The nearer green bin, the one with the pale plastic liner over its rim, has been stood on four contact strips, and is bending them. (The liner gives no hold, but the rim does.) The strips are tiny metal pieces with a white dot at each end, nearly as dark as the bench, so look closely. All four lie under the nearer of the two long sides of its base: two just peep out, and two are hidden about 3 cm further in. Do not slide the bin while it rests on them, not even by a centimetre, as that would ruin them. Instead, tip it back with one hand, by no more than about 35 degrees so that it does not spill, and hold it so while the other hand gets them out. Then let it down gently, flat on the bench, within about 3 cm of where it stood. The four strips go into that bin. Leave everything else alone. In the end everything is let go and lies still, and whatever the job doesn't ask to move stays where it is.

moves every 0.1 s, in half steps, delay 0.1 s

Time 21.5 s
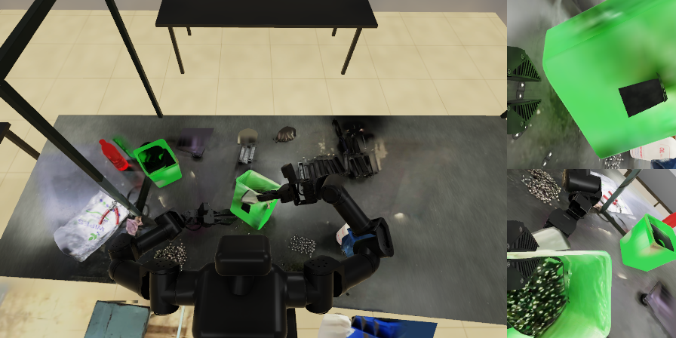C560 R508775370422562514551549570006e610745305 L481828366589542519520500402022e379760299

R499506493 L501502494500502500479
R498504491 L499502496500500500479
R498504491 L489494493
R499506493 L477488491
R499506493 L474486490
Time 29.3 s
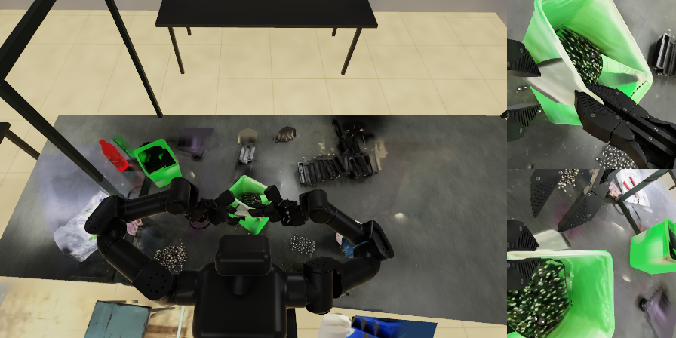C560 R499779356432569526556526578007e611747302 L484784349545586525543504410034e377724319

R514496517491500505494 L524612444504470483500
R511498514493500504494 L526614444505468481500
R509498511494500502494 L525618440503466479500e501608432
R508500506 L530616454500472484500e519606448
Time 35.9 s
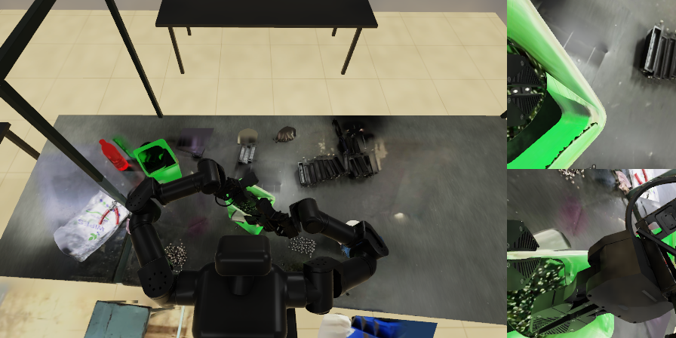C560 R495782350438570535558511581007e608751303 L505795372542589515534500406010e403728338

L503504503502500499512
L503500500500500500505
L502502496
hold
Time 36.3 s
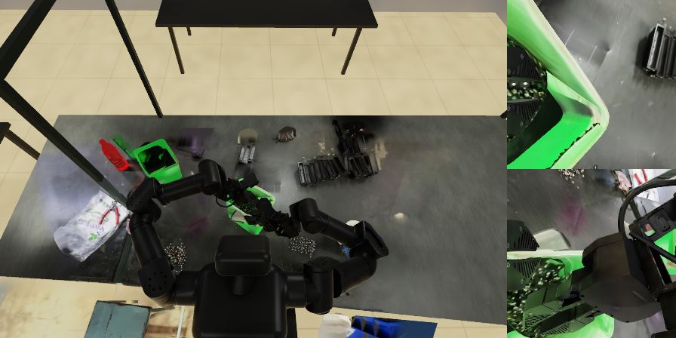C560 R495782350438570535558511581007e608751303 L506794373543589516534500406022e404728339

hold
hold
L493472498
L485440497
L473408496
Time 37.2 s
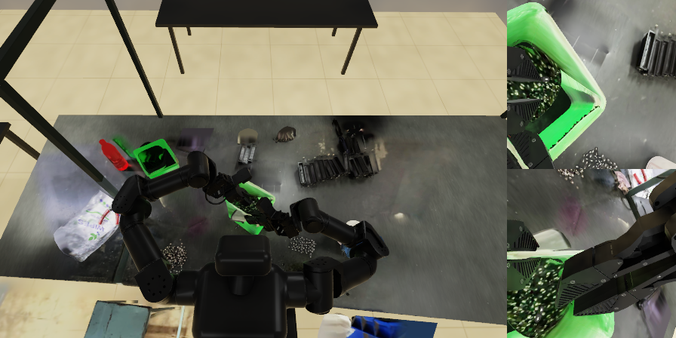C560 R495782351438570534558512580007e608751302 L497773366542589515535499406022e396718335

R518486524486500509494 L437484427e424478443
R521486529488500510494 L444540429503500500506
R523488531488500510494 L457576439503500497506
R523490531486500509494 L466600450501496492505
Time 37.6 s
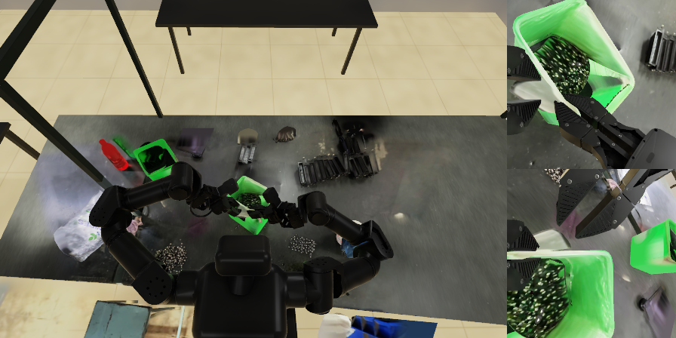C560 R499779356433569527557524579007e611748302 L485773354543589518536502407025e382716324

R523492531486500509494 L474606462503492487500
R520494527488500507494 L480610473504488483500
R519496523489502506494 L484614477503486479500
R517498520491502505494 L484618477503486479500
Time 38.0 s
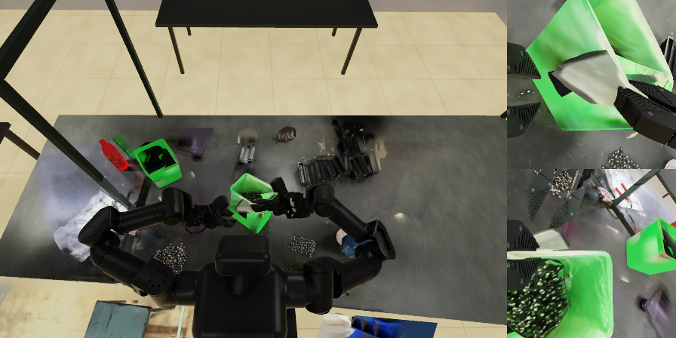C560 R502777361428566521554535576007e612746302 L479794351550582528543504410028e370729309

R514500517493500504494 L484620477503486479500
R510504509 L500616484500488482500
R508504506497500500494 L510614497498490488500e513564484
R504506502 L525584508498494494500e524564506
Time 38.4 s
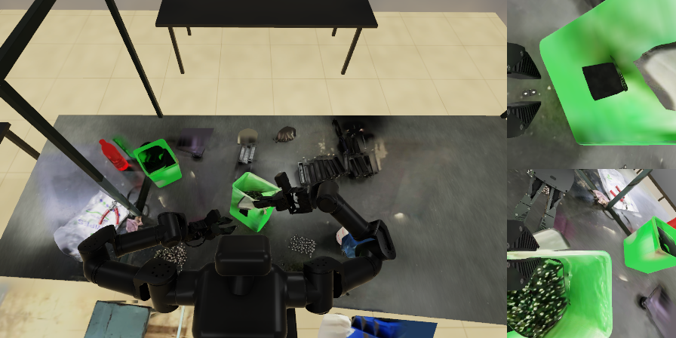C560 R504776364426565519554540574007e612745302 L478816351558573537552503414028e366738297

R503506500 L530560511497496497500
R503506497 L520526515
R503506497 L503510503
R502506499
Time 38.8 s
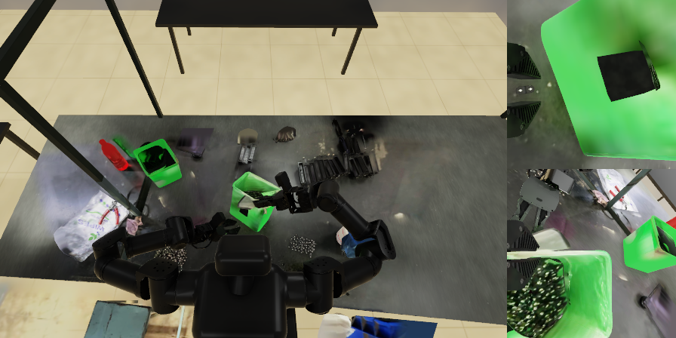C560 R504776364426564519554540574007e612745303 L483826353558572538554501416028e371747299

R502506499
R503506497
R503506497
R502506499
R502506499
R503506497
R503506497
R500506497
R500506497
R503506497
R503506497 L505506503
R500506497 L511512507
R500506497 L512514505
R503506497 L507512505
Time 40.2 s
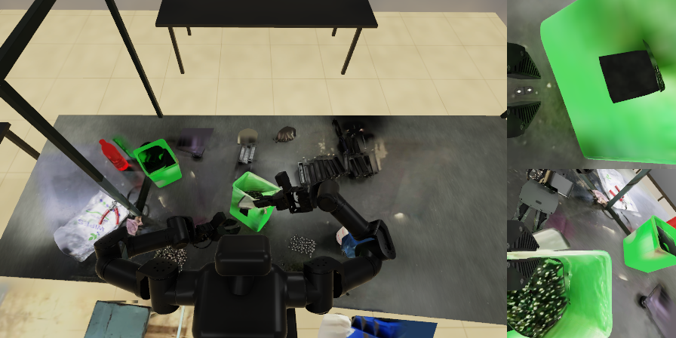C560 R504776364426565519554540574007e612745303 L483828354558572538554501416028e371748299

R503506497 L504506502500500500472
R500506497 L503502500499500498472
R500506497 L503500500499500498482
R503506497 L500500500500500500493
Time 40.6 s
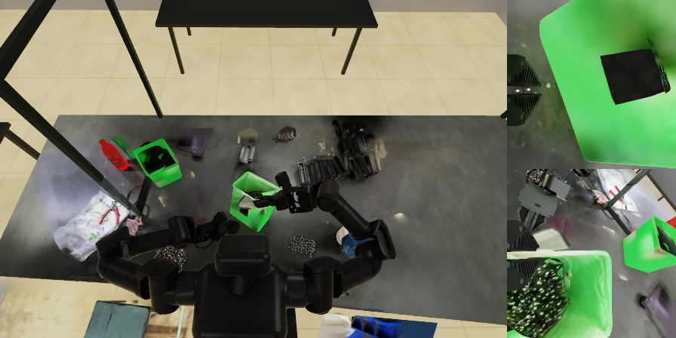C560 R504776364426565519554540574007e612745303 L484829354559572538554500416008e372749299

R503506497 L502500499500500500493
R500506497 L502500499500500500493
R500506497 L493488495
R503506497 L487476490
R503506497 L475460482
R500506497 L466448478
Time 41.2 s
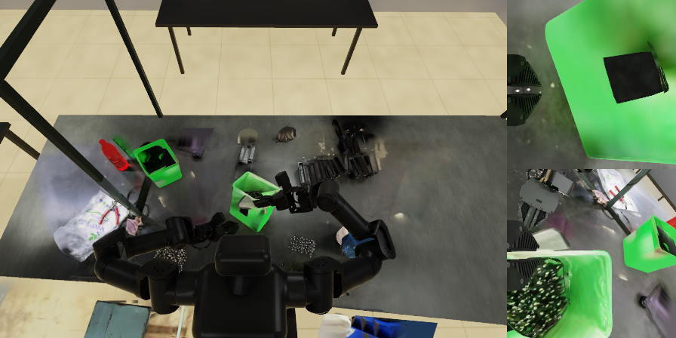C560 R504776364426565519554540574007e612745303 L481827352558572537554500416008e370747298

R500506497 L479466487
R503506497 L497486497
R503506497 L503494500
R500506497 L503496500
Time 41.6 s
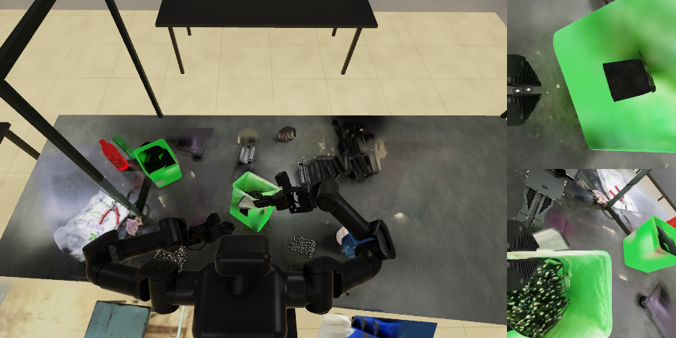C560 R504776364426565519554540574007e612745303 L478822350558572538554500416008e366741294

R500506497
R503506497
R503506497
R500506497
R500506497
R503506497
R503506497
R502506496
R502506496
R502506499 L501470494497506505493
R502506499 L500440487495510512493
R493510485503498495495 L500404490496514517493
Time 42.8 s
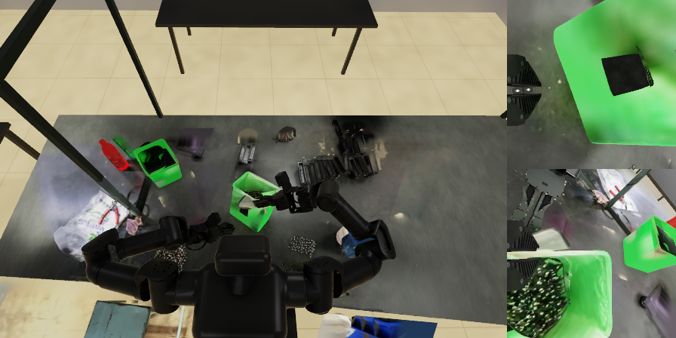C560 R504776364426565519554540574007e612745303 L478816348557576532551499414008e367739297

R485512473509498490495 L500392484494516521493
R474518459517498486495 L502380493498518520493
R468522449520498483495 L505380496497518518493
R464528444522498482495 L510384512498514517493e545472582
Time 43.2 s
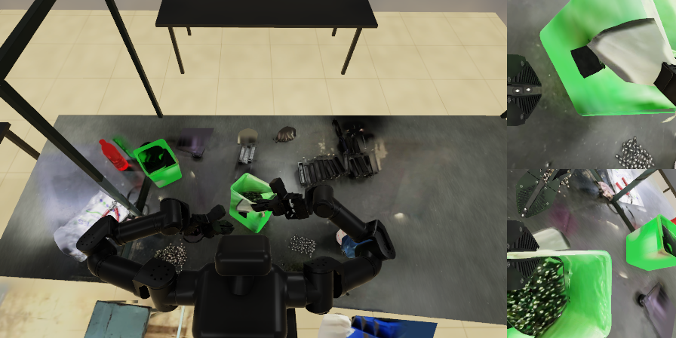C560 R501777360431568526557528577006e611746302 L478798342549585520541498409008e369732306

R464530444524498482495 L516384528502510514493e554462587
R468530449523498484495 L528396549502504506493
R470530455518498485495 L536408569504500502493
R475526464514496489495 L550450578
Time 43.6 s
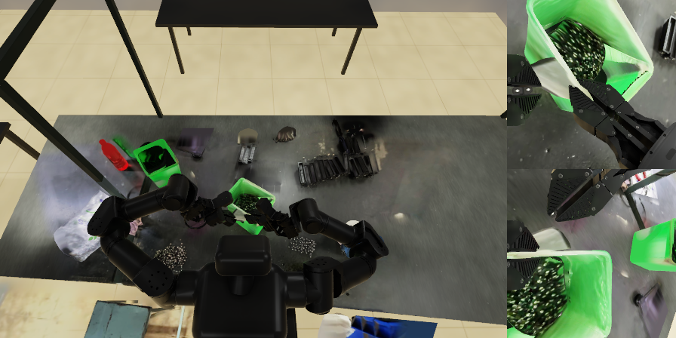C560 R494783349441570540560505580006e607753303 L483774348543589516534500406008e382725324

R480522470511496491495 L562486587
R489516481508498494495 L560534572e562500547
R491512486506498495495 L557560562e552512535
R496508493 L543584540
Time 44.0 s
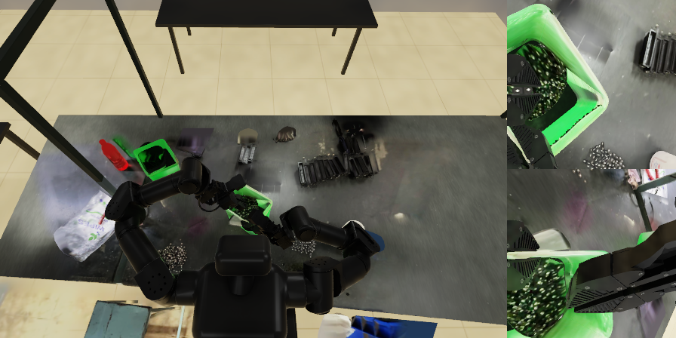C560 R492786346444570544559497581006e603757304 L496777364543589518535502406008e393724333

R496504493 L538594523
R498504494 L525588508
R498506494 L520570502
R498506494e492512499 L511542501497500500515
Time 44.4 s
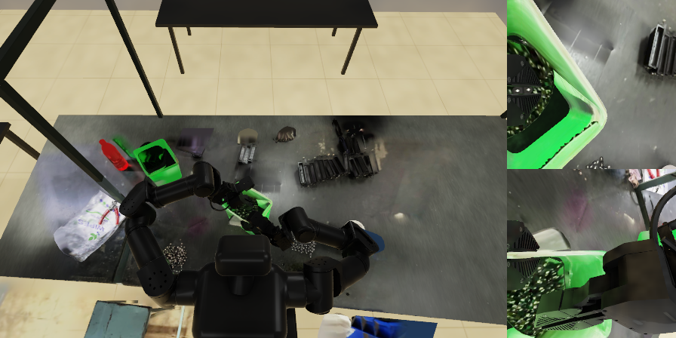C560 R492786346444570544559496581006e602757305 L501791368543589517535502406008e399730336

R498504494e492512499 L506522498497500500515e503494503
R498504494 L501508502498500501512e500488503
R498506494 L496504501498500501505
R498506494
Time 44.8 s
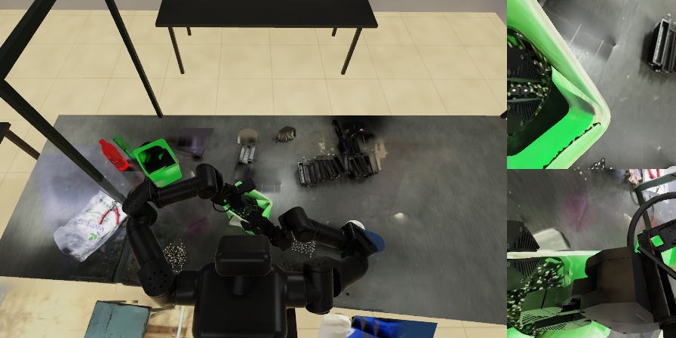C560 R492786346444570544559496581006e602758304 L503795368543589516534500406021e400731336

R498504494
R498504494 L498502504
R498506494 L498502504
R498506494 L498502501
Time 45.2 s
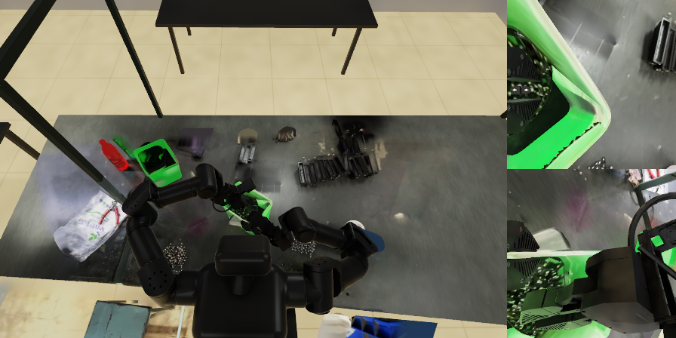C560 R492786346444570544559496581006e602758304 L503795368543589516534500406021e399730336

R498504494
R498504494
R498506494
R498506494
R498504494
R498504494
R498506494499498498525 L493474498
R498506494499498498525 L483446496
R498506494499498498521 L474416493
R500504497499498498509 L467404486
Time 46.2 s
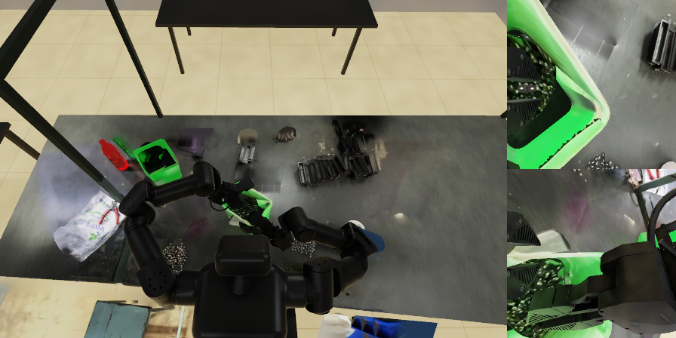C560 R491786345444570544559496581025e602758304 L500789366543589514534499406021e397727335

R509482490 L456412469
R519460482 L449424454
R527436483 L444436442e441446458
R535424479 L445438439e441446450
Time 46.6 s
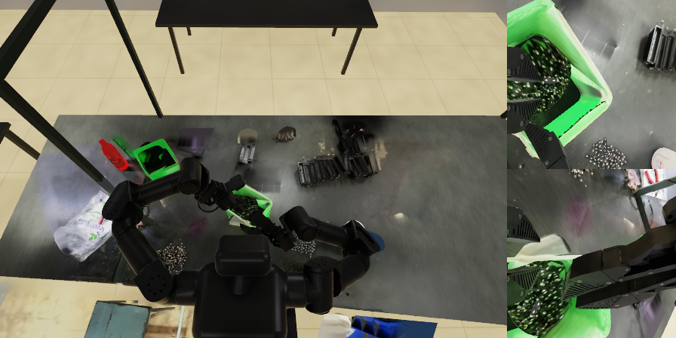C560 R494779341444572542558499581030e604753306 L490771356543589514534498406021e388717330

R530434486 L452454452
R524450491e512474505 L464466463
R512476495e503494503 L481482480
R503494500 L495492497
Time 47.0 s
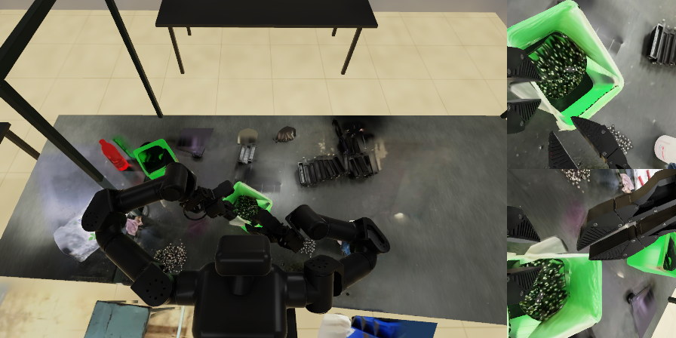C560 R499768339444571543559497581030e608747308 L482764348543589515535499406021e380711323

hold
hold
R500504497
R500504497
hold
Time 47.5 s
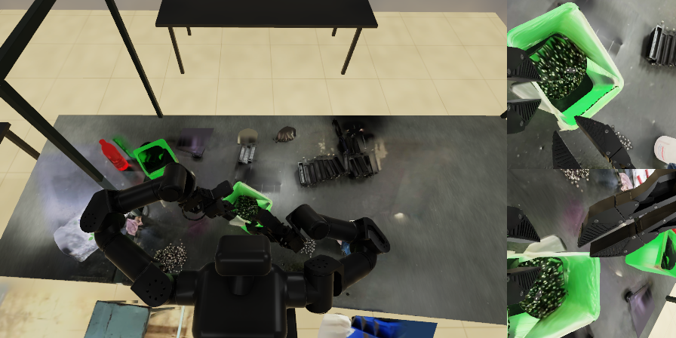C560 R499768339444571543559497581030e608746308 L482763348543589516535500406021e380711322

hold
hold
hold
hold
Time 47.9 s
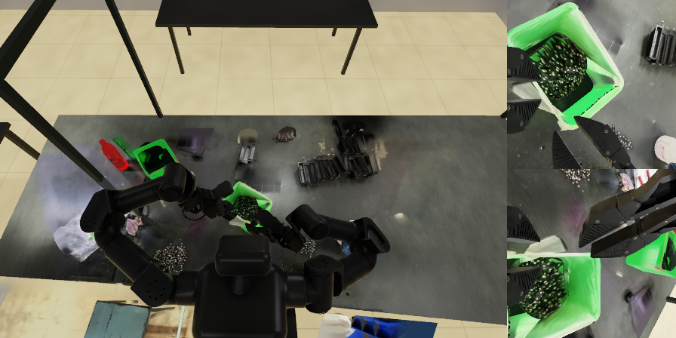C560 R499768339444571543558497581030e608746308 L482763348543589516534500406021e380710322

hold
hold
hold
hold
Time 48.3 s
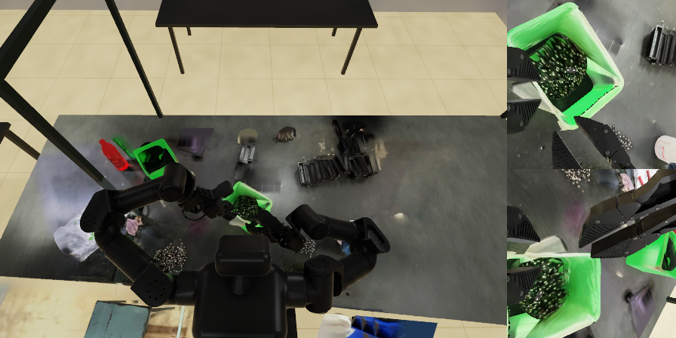C560 R499768339444571543558497581030e608747308 L482763348543589516534500406021e380710322

hold
hold
hold
hold
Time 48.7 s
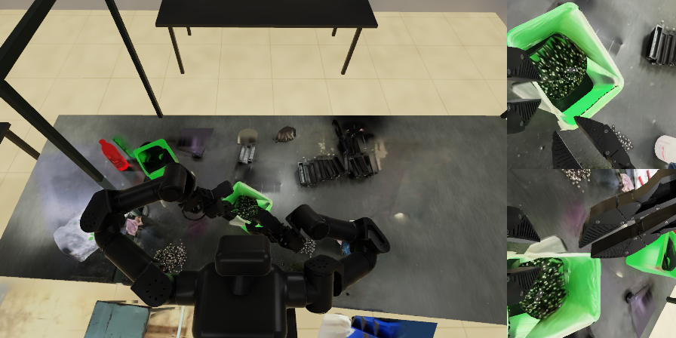C560 R499768339444571543558497581030e608747308 L482763348543589516534500406021e380710322

done
